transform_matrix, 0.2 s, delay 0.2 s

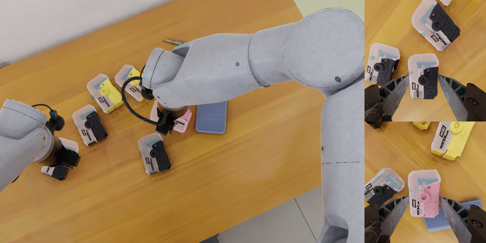R 404 -121 39, -1 1 -100, 70 -71 -1, 58. L 416 167 40, 0 0 -100, -70 -72 0, 58. Camera 143 -25 987, 24 -11 -96, -41 -91 0
right matrix: 0.715 0.700 -0.006 0.404 0.700 -0.715 0.007 -0.121 0.001 -0.009 -1.000 0.039; gripper: 0.058
left matrix: 0.717 -0.697 -0.002 0.416 -0.697 -0.717 -0.004 0.167 0.001 0.005 -1.000 0.040; gripper: 0.058

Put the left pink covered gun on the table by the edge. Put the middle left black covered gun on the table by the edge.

right matrix: 0.710 0.704 0.003 0.384 0.704 -0.710 0.005 -0.125 0.006 -0.001 -1.000 0.085; gripper: 0.017
left matrix: 0.709 -0.705 0.005 0.396 -0.705 -0.709 0.000 0.158 0.004 -0.003 -1.000 0.086; gripper: 0.016
